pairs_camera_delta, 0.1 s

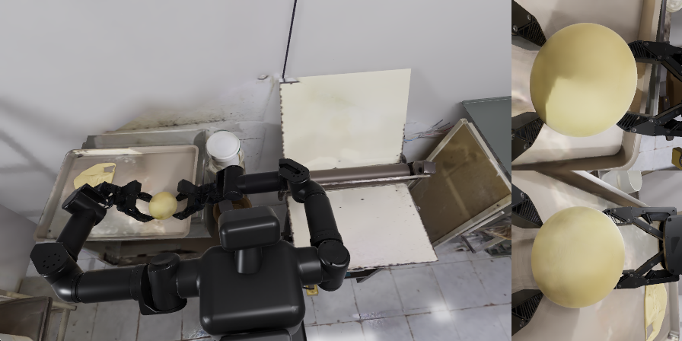R -353 166 1259, -78 33 53, 0 -85 53, 73. L -449 177 1254, 53 40 75, 11 84 -52, 73. Camera 1286, -2 -53 -85

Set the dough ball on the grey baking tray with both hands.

R: position x=-3 y=-4 z=-4 rotation rx=+0.1 ry=-0.8 rz=+0.5 grip=+30 | L: position x=+5 y=+1 z=+3 rotation rx=+0.1 ry=+1.3 rz=+0.3 grip=+6
